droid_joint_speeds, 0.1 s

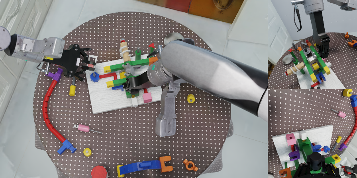R joints 98 25 -116 -83 -21 -37 30, 448 13 127, 5 41 -91, -25 89 39, 24. L joints -75 44 95 -59 -47 -21 -63, 496 136 142, 2 -82 -57, -97 13 -22, 7. Camera 123 -6 1075, 32 2 -95, 6 -100 0

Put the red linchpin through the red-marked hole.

[0.00, 0.00, 0.00, 0.00, 0.00, 0.00, 0.00, 1.00, 0.50, -0.67, -0.48, 1.02, -1.04, 0.02, -0.11, 1.00]
